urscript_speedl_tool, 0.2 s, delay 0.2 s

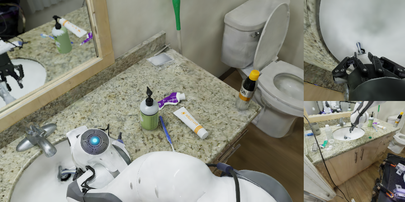R -241 901 434, -32 91 26, -26 18 -95, 49. Camera 879, 1 78 63, 100 -1 0

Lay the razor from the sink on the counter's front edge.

speedl(in_tool([-0.002, -0.003, 0.028, -0.02, 0.02, -0.08]), a=5)
rq_move(128)
